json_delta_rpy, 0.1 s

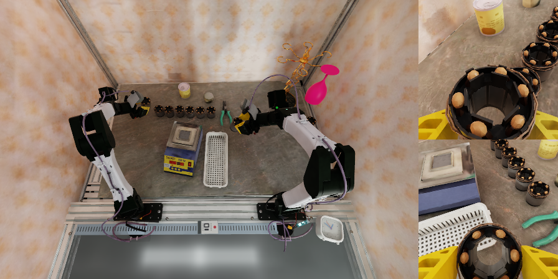R 344 -131 177, 25 79 -57, 93 -36 -9, 50. L 519 339 89, 58 -66 -48, -80 -57 -20, 49. Camera -115 3 852, 49 0 -87, 0 -100 0

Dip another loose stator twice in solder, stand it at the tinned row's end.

{"right": {"position": {"x": 0.4, "y": 10.3, "z": 2.2}, "rotation": {"roll": 0.3, "pitch": -0.3, "yaw": 2.2}, "grip": 0.08}, "left": {"position": {"x": -0.8, "y": 1.1, "z": -13.9}, "rotation": {"roll": -1.5, "pitch": 2.0, "yaw": 0.5}, "grip": 0.08}}
